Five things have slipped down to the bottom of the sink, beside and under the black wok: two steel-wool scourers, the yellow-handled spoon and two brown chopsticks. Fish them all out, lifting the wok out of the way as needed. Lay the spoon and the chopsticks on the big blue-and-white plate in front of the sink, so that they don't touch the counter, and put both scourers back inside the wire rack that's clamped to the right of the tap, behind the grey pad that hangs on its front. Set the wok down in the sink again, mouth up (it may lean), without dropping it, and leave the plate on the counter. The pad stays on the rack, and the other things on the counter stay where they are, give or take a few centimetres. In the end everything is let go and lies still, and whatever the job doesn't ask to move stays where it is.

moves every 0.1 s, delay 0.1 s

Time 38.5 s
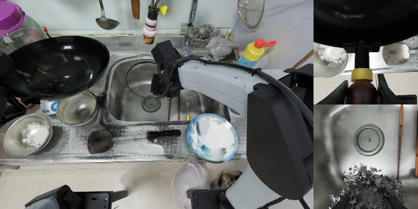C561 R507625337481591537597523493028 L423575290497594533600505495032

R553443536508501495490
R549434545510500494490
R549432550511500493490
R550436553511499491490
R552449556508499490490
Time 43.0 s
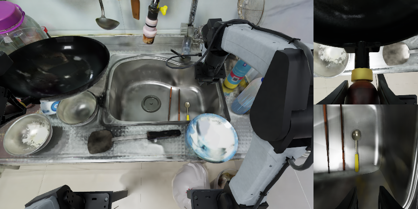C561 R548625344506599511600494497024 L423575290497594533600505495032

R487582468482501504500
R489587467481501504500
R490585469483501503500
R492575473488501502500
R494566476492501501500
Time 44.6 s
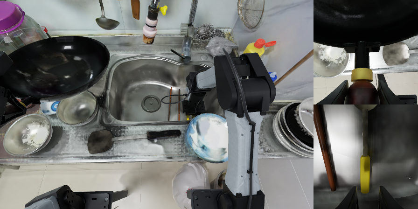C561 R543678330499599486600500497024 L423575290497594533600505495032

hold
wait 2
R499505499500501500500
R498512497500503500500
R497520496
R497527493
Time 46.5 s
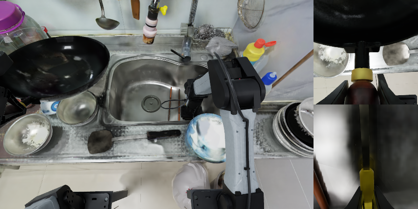C561 R543687328499599486600500494012 L423575290497594533600505495032

R499503500500500500489
R499494500
R499484500
R499473500
R499462502
R499464506
R499470514505500501490
R500479511504500501490
R500483508503500500490
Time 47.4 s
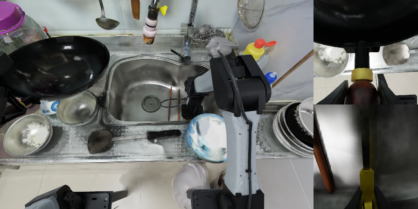C561 R542682326500599484600499494012 L423575290497594533600505495032

R500483508503500500490
R500483508503500501490
R500485509504500501490
R500489506
R501496501
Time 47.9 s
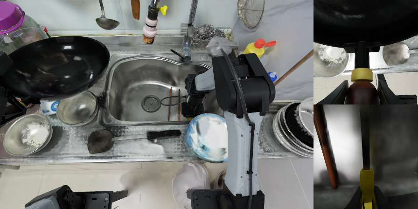C561 R542678328499599487600500494012 L423575290497594533600505495032

R501500498
R501501498
hold
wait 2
R498488501499501500490
R495476502499502500490
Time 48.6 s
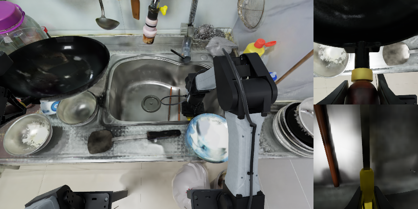C561 R542677328499599486600500494012 L423575290497594533600505495032

R489450508500504500490
R484430517503506501490
R478416519505508501490
R476412516506509502490
R482416497505509502490
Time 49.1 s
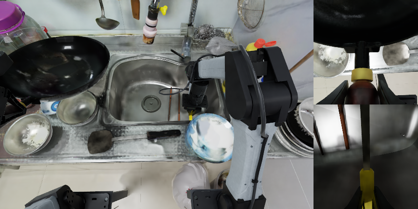C561 R539654325499598479599499490012 L423575290497594533600505495032

R488423483504509502490
R498436462504507501490
R506449445503505500490
R515470430501502499490
R519485428502500499490
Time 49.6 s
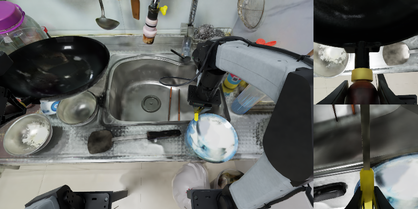C561 R538626313496599483598501483012 L423575290497594533600505495032

R521504435502499498490
R520516446502497498490
R516527467502497498490
R512531482501497498490
R508530494500498497490
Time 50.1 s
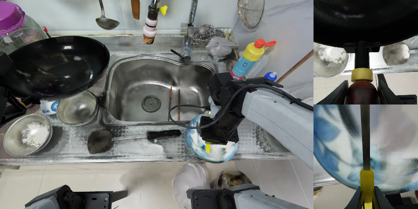C561 R544627285495599486599503484012 L423575290497594533600505495032

R507527498499499497490
R506517501499499497490
R506511499498500497490
R505506501499500497490
R505505502499500497490
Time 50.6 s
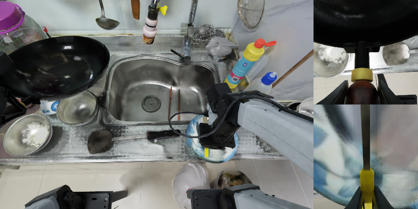C561 R545634283495599487599503485012 L423575290497594533600505495032

R505505502499500497515
R505505502499500497515
R505504501499500497512
R503502501
R502501501
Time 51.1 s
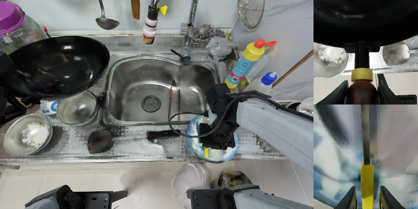C561 R546635284497599486599501485026 L423575290497594533600505495032

hold
R500488501
R500476501
R498465508503500501500
R496458519508499501500
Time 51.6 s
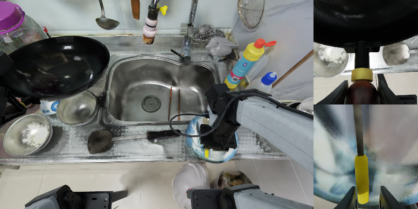C561 R546633282499598483599499485026 L423575290497594533600505495032

R492466536512498500500
R488475549514496499500
R484491565513495499500
R480504575512495498500
R479518577510496498500
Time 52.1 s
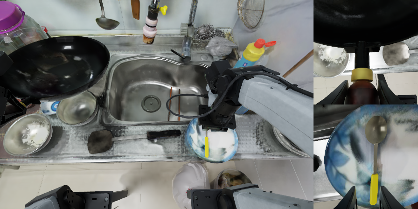C561 R544624296499600495599500488026 L423575290497594533600505495032

R479525574508496499500
R480535569506497499500
R480541566506497500500
R481549560505497500500
R482553555504498500500
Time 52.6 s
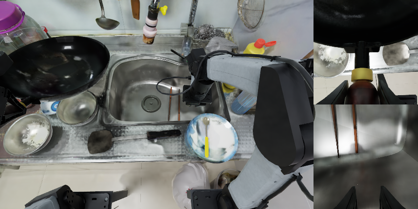C561 R537641329501600506600500491026 L423575290497594533600505495032

R484559548503498500500
R485563542503498500500
R488561530
R490557521
R491542514
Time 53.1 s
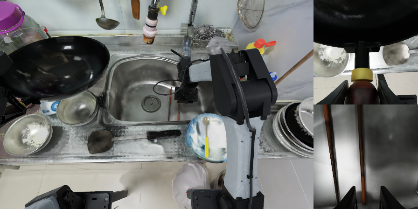C561 R534669346501600509600500491026 L423575290497594533600505495032

R492531512
R492514510
R492504510502498501500
R492498509
R492497509
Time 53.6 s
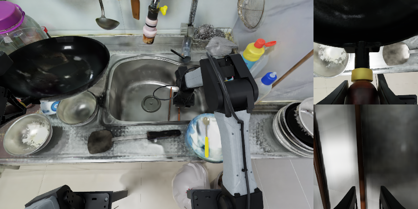C561 R534680347501600508600500491026 L423575290497594533600505495032

R493498507
R493499507
R493499505
R494500501
R496501499
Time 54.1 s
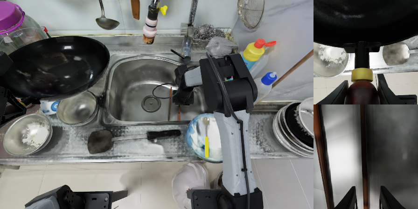C561 R533680349501599511600500492026 L423575290497594533600505495032

R498501499
hold
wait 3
R500505500
R500511501
R501519501
